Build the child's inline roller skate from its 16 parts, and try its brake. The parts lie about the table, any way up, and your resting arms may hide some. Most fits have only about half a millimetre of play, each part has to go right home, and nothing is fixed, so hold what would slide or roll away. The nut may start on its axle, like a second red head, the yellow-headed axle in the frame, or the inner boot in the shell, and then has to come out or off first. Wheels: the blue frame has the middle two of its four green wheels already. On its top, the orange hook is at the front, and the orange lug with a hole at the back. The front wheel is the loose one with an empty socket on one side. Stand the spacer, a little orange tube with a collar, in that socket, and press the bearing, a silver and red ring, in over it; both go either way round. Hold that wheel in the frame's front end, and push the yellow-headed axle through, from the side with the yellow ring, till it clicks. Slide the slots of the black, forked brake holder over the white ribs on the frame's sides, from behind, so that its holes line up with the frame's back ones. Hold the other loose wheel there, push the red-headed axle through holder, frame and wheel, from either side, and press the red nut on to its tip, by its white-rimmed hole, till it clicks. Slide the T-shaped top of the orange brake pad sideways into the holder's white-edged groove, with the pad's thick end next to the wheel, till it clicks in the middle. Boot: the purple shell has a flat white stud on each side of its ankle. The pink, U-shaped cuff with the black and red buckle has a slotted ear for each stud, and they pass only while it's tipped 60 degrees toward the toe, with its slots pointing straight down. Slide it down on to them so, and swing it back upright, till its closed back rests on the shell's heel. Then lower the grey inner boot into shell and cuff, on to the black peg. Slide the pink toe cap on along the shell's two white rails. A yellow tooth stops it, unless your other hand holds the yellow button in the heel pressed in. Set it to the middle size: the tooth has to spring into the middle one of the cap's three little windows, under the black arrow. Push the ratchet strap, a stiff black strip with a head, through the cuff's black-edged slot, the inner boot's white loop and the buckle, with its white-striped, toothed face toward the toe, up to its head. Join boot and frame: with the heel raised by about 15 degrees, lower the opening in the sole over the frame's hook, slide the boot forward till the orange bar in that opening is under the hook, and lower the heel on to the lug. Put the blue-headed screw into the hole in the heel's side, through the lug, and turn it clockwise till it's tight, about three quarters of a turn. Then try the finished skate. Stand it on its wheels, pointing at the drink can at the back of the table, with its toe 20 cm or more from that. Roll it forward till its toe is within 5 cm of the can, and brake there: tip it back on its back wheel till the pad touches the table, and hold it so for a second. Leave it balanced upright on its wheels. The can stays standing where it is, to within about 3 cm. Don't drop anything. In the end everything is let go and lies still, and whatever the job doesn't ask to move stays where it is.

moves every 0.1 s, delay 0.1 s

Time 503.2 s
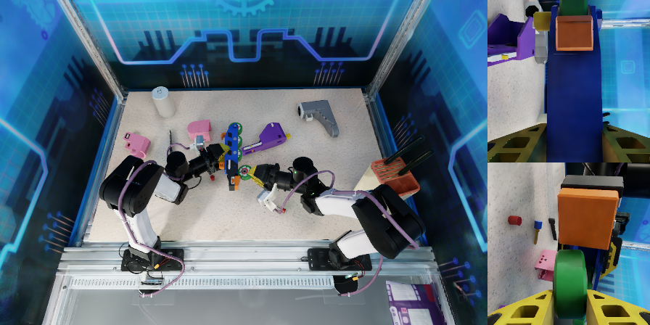C561 R504707354408521533478403500020 L488705375586501552502400499033

R495495508503502502490
R495495508502502502490
R495494506
R496494505 L502500498
R496493504 L502499497
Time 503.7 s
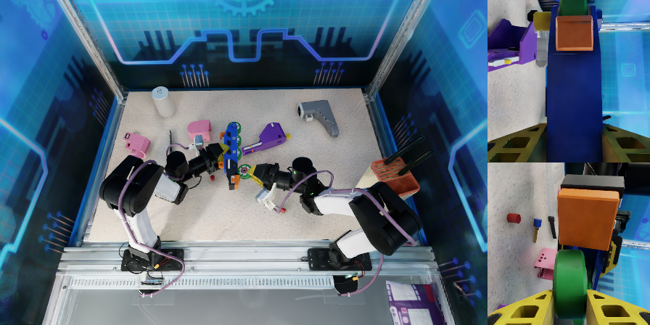C561 R503707355408520534478402500020 L487705376585501553502400499033

R497493504 L503499497
R497493503 L503499496
R498494502 L504499496
R498494501 L504499496
R499498499 L503499497
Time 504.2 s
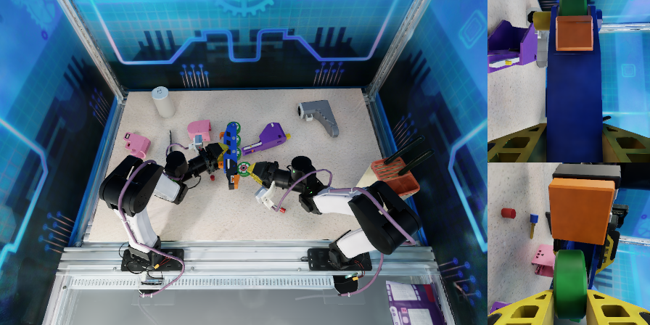C561 R503706357409519536479402499020 L487705376585501553502400499033

R499500497 L503499497
R499500497 L502499498
R499500497 L502499498
R499500497 L502499498
R499500497 L502499498
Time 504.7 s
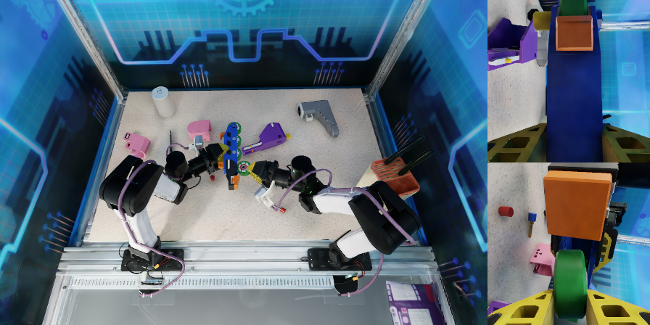C561 R503705357409519537479402499020 L487705376585501552502400499033

R499500497 L502499499
R499500497 L502499499
R499500497 L502499499
R499500497 L502499499
R499500497 L502499499
R500500497 L502499499
R499500497 L502499499
R499499497 L502499499
R499498496 L502499499
R499497496500499501490 L502499499
R500497496 L502499499
R500497496 L502499499
R500497496 L502499499
R499497496 L502499499
R497497495 L502499499
R496497495 L502499499
R496497496 L502499499
R496497496 L502499499
R496497496 L502498499
R495498495 L502498499
R495499495 L502498499
R495499496 L502498499
R496499495 L502498499
R496498495 L502498499
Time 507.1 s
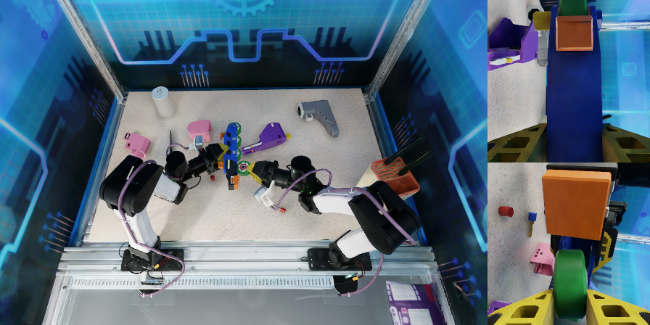C561 R503705357409519537479402500020 L487705376585502552502400500033

R496498495 L502498499
R496498495 L502498499
R496498495 L502498499
R495498495 L502498499
R496498495 L502498499
R496498495 L502498499
R496498495 L502498499
R496498495 L502498499
R496498495 L502498499
R496498495 L502498499
R499498497 L502498499
R502498499500500501490 L502498499
R502498498 L502498499
R503497498 L502498499
R504497497500499502490 L502498499
R504497497 L502498499
R504497497 L502498499
R503497497 L501498499
R503500498 L495498505
R502500499 L492498507501496500490
R500501499 L493498507501496500490
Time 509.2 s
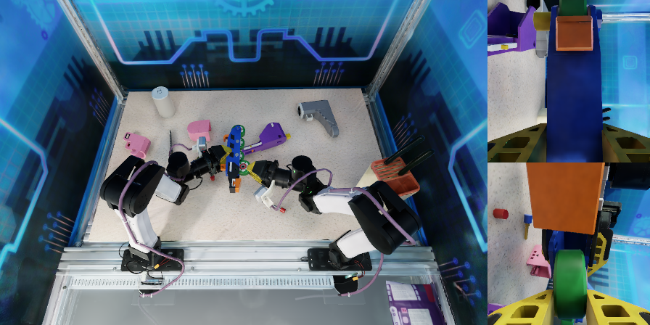C561 R503704357408517536481402499020 L490705374587502549502400500033

R499501499 L494498506501497500490
R498501499 L494498506501497500490
R498501500 L495498505501497500490
R497501501 L497498504
R499501502 L498498503
